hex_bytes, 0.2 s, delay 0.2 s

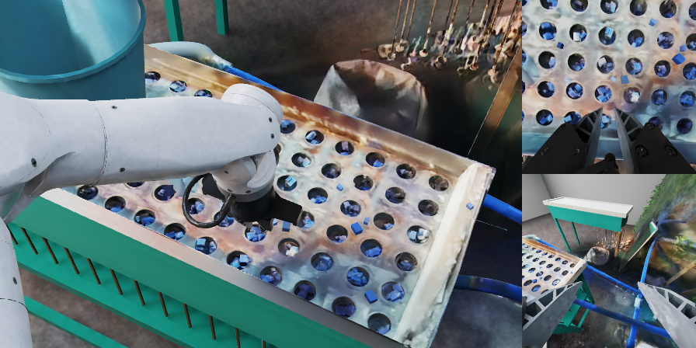R 471 626 411, 7 59 81, 100 -2 -7, 82. L -24 817 528, 4 99 13, 92 1 -39, 17. Camera 865, -1 79 61, 100 2 0

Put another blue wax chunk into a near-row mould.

80080080080080080002489D86B826825847726CBF
